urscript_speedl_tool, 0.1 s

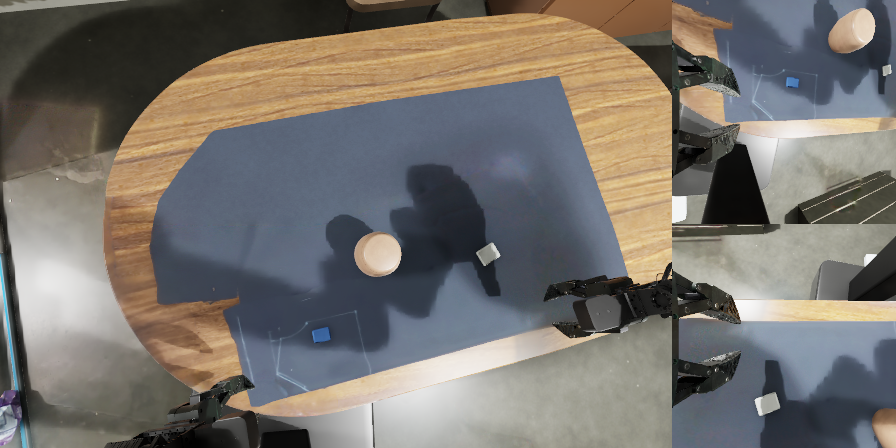R 544 733 -54, -11 98 -17, -21 14 97, 43. L -49 733 -204, 48 88 2, 21 -10 -97, 43. Camera 849, 13 98 16, 99 -14 0

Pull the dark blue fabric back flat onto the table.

speedl(in_tool([0.007, -0.011, 0.010, 0.00, 0.00, 0.00]), a=5) # right
rq_move(132) # right
speedl(in_tool([0.000, 0.006, 0.007, 0.00, 0.00, 0.00]), a=5) # left
rq_move(133) # left
